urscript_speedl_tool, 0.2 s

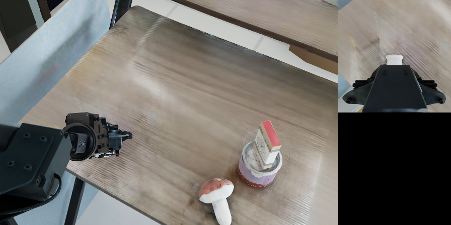R -120 600 363, -11 86 50, 97 -1 23, 24. Camera 625, 0 81 58, 100 0 0

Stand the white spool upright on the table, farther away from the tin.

speedl(in_tool([0.021, -0.014, -0.046, 0.31, -0.58, 0.46]), a=5)
rq_move(168)
